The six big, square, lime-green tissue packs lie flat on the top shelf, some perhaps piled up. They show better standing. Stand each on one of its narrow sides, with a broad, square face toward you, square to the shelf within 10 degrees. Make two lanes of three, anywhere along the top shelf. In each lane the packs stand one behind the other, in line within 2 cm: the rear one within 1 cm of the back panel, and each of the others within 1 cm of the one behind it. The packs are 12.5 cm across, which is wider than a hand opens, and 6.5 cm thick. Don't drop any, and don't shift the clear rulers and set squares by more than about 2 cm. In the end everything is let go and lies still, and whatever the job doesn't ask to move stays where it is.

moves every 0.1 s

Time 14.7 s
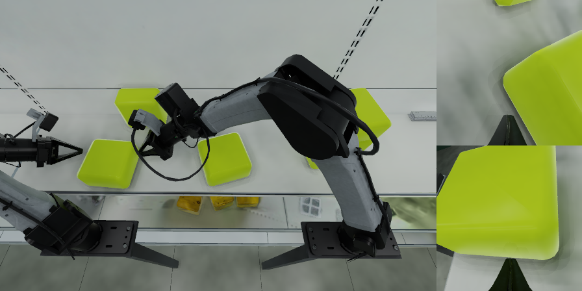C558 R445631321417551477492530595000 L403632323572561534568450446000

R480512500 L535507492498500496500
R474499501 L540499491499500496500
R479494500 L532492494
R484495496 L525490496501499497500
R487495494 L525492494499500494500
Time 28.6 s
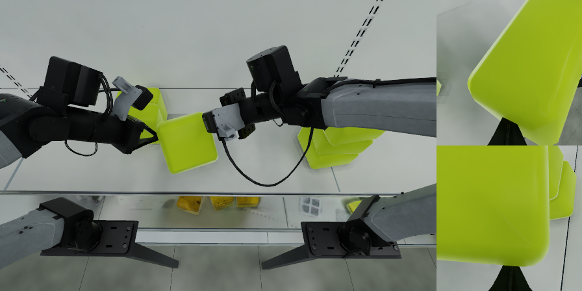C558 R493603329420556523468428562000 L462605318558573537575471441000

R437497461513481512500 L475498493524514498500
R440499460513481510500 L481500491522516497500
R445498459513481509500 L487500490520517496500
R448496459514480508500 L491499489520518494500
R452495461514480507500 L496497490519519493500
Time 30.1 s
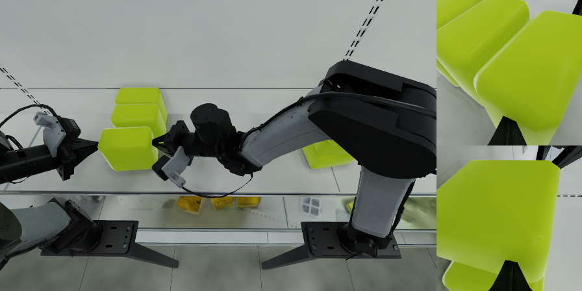C558 R459615321407528522474404512000 L426613318561550561566511426000

R486484491508496505500 L510493500513505496500
R487481491506496505500 L511492500509503495500
R488481492505497505500 L512494499506502494500
R488481491505497505500 L512495498504501493500
R488482491505497505500 L511495498503501493500
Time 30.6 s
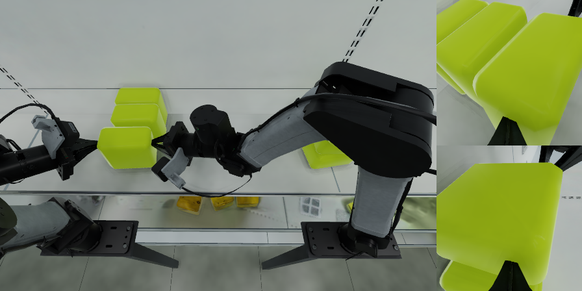C558 R458615321406528522474404509000 L426612318562546563563519424000

R488482492504497505500 L511496498502501493500
R489484492503496504500 L511497497501501493500
R489484491502496504500 L511498497500500493500
R489485491502496504500 L510498497500500493500
R490485491502496504500 L511498497500501493500
R490485491502496504500 L511499497500501493500
R490485491502496504500 L511499497500501493500
R490485491502496504500 L511499497500501493500
R490485491502496504500 L511499497500501493500
R490485491502496504500 L511499497499500493500
R490485491502496504500 L511499497499501493500
R491485499505496504500 L510497506502501493500
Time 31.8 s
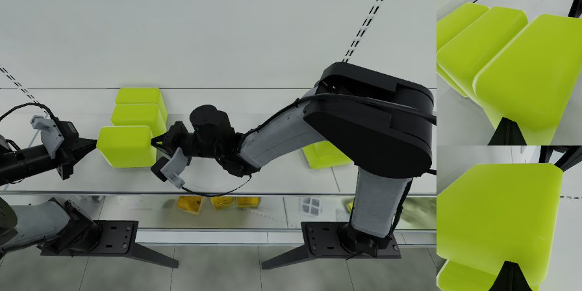C558 R458615321406527523474404508000 L426612319562545564563521425000

R492484508507496504500 L509495516505501493500
R492486515509496504500 L511495520505501492500
R494489520510496504500 L514498518502500489500
R496499514509496503500 L514509508499500488500
R498508507508496502500 L514518498497500487500
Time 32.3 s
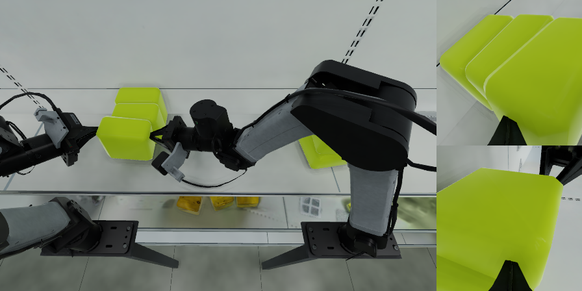C558 R456615326405523522476403499000 L424611328561538570562533429000

R499512507506498502500 L514523494496501488500
R500512507505500502500 L514522493496502489500
R505509514 L510520498494502491500
R509506522 L506519503493502492500
R515504524 L501515503493502494500
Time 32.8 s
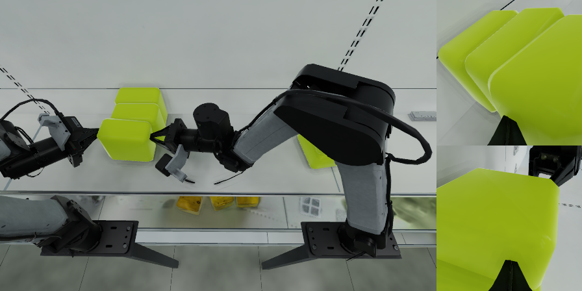C558 R456617327404519518480402493000 L423616330564532570564529429000

R519503523500503498500 L498511504493502496500
R523501515500504498500 L490502500496502499500
R527499507499504498500 L483496496
R532486502494507498500 L479479499505501506500
R535471503490510499500 L479465504509501510500
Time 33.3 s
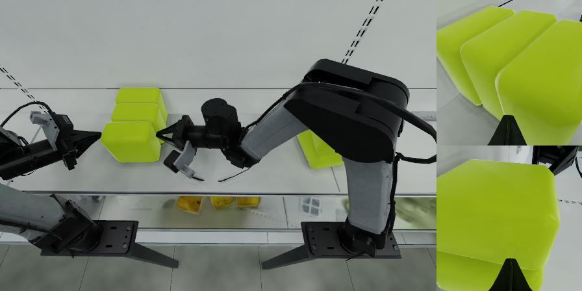C558 R461615328404521518478403495000 L422614327568532566566512426000

R542450508484515501500 L486446507509502511500
R549440512479519502500 L492432506508501510500
R551444514479520502500 L505436505507500509500
R548452515480520503500 L517448505505500507500
R544468514481519501500 L530466503499500502500
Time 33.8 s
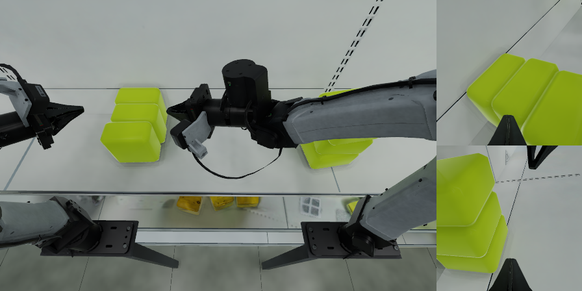C558 R474591327407526525479404520000 L424590329567532567561529426000

R541476515483518501500 L533477503494500497500
R542475516485518502500 L538491501489499493500
R545472517486517503500 L540505499484499491500
R552474517485518503500 L545512499480498491500
R557477516484518503500 L547513501479497491500
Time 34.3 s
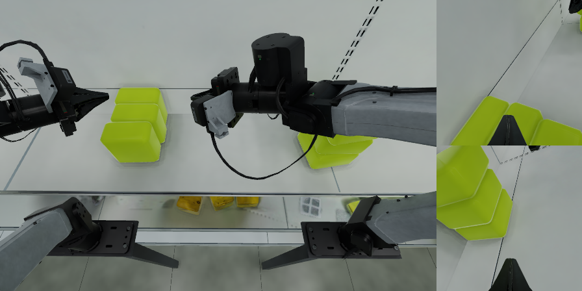C558 R490583330413535534482412543000 L444583329575529559551532420000

R566485514482519503500 L553513503479496492500
R570490512481518504500 L556514505478494493500
R575494509479518505500 L559515508478493494500
R577500506477517504500 L560515512479491496500
R577503504476517504500 L561514515481491497500
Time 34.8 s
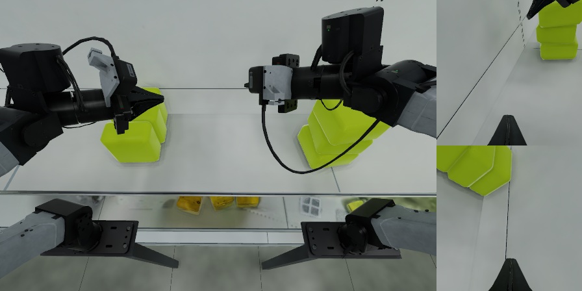C558 R519581335423546544496428569000 L474583327585531542539517409000

R575500503477516505500 L562515518483491498500
R573495503479515506500 L563506519487491498500
R572494502480514506500 L566494520491492497500
R571494502482512505500 L569486521494494495500
R570498504483511504500 L570487520494495495500
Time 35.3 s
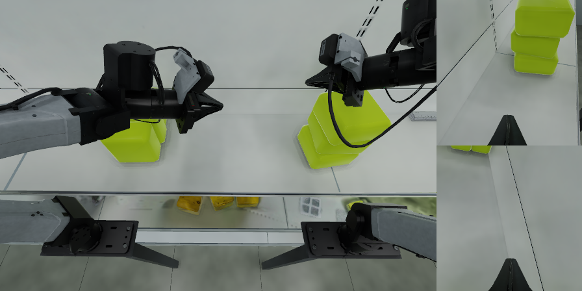C558 R552580337432559543521459589000 L505589328588538530532499405000

R571499505484511503500 L572489518494496495500
R572500506485510502500 L574488516494497494500
R573504506486510501500 L575487515494498494500
R574509506486511500500 L576487515494499494500
R569514503485510499500 L572486514495499493500
